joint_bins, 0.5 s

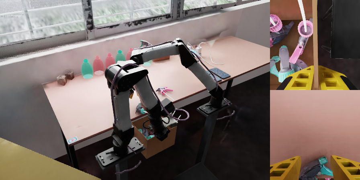R joints 55 135 119 -73 3 55, 270 68 56, 6 0 -100, 1 -100 0, 43. L joints -88 87 22 -6 1 2, 5 71 -48, -1 -32 -95, -100 0 1, 3. Camera -559 590 739, 71 -45 -55, -54 -84 0

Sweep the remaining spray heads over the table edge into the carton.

136 120 111 122 103 136 115 128 128 128 128 128 128 0
